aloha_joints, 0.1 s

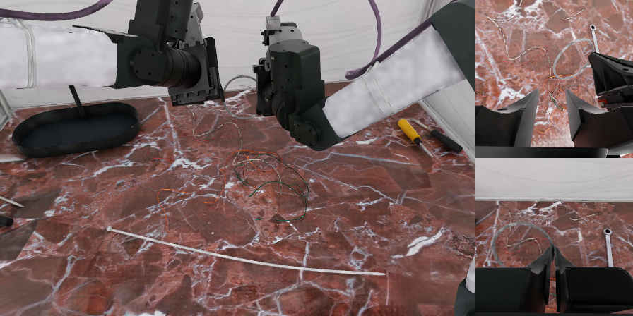R joints 30 105 54 40 26 7, 472 -105 155, 98 8 -17, 7 -100 -4, 4. L joints -36 105 81 -8 -8 -22, 433 7 184, 76 -37 -53, -28 -93 25, 37. Camera -136 -1 522, 75 -5 -66, -10 -99 -4
[-0.635, 1.836, 1.422, -0.147, -0.143, -0.389, 0.42, 0.531, 1.825, 0.937, 0.700, 0.451, 0.123, 0.05]

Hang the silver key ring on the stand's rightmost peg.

[-0.636, 1.942, 1.534, -0.186, -0.147, -0.383, 0.41, 0.531, 1.825, 0.937, 0.700, 0.451, 0.123, 0.00]
